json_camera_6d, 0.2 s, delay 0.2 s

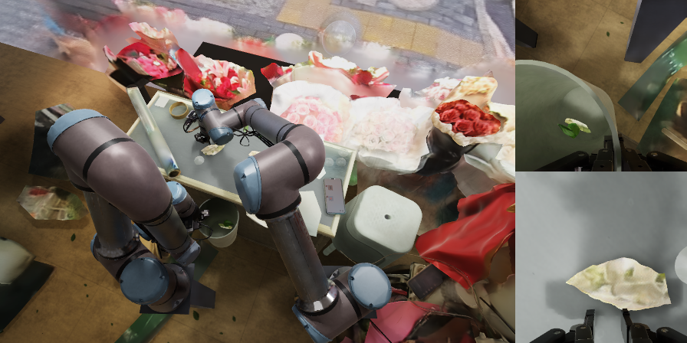R -200 -137 1226, -5 35 93, -88 43 -21, 29. L -244 208 1148, 9 46 88, -98 18 0, 5. Camera 1033, -2 -46 -89
{"right": {"position": [-0.200, -0.137, 1.226], "rotation": [0.474, 0.832, -0.289, -0.879, 0.428, -0.208], "gripper": 0.029}, "left": {"position": [-0.244, 0.208, 1.148], "rotation": [0.159, 0.870, -0.467, -0.983, 0.183, 0.005], "gripper": 0.005}}

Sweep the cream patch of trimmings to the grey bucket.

{"right": {"position": [-0.153, -0.066, 1.185], "rotation": [0.226, 0.903, -0.365, -0.974, 0.209, -0.087], "gripper": 0.030}, "left": {"position": [-0.244, 0.208, 1.148], "rotation": [0.159, 0.869, -0.468, -0.983, 0.183, 0.005], "gripper": 0.001}}
